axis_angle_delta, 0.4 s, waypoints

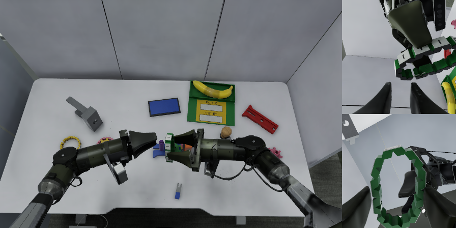R 254 16 289, 9 97 -22, -91 17 38, 56. L 261 75 322, 35 -94 -7, -12 3 -99, 20. Camera 17 27 952, 46 0 -89, 3 -100 2

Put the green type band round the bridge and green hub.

right position: 5.9 0.5 1.6; rotation: 0.27 0.29 -0.92 14.4; gripper: 5.5
left position: 4.5 2.9 2.2; rotation: -0.16 -0.05 0.99 15.2; gripper: 2.1
